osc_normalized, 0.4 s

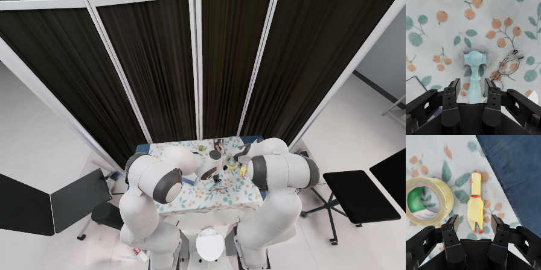R 447 -308 79, 5 10 -99, -46 -88 -11, 55. L 359 -59 80, 0 -1 -100, -81 -59 0, 42. Camera -95 15 1133, 64 -1 -77, -3 -100 -2

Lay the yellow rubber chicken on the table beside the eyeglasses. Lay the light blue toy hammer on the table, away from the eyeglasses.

[0.021, 0.003, -0.135, 0.003, -0.002, -0.001, -0.29, 0.003, -0.006, -0.134, 0.007, 0.004, -0.011, 0.02]
